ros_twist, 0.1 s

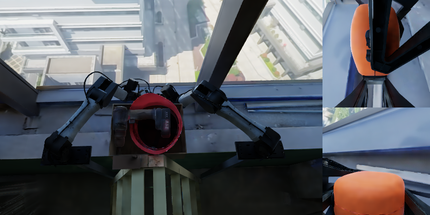R 383 13 177, 38 52 -77, 0 -83 -56, 75. L 391 65 151, -1 -79 -61, -100 0 1, 22. Camera -176 23 1351, 40 -2 -92, -3 -100 1

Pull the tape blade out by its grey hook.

right_twist: {linear: {x: 0.004, y: -0.009, z: -0.006}, angular: {x: 0.00, y: 0.00, z: 0.00}}
right_gripper: {position: 0.071}
left_twist: {linear: {x: -0.004, y: -0.007, z: 0.006}, angular: {x: 0.00, y: 0.00, z: 0.00}}
left_gripper: {position: 0.011}
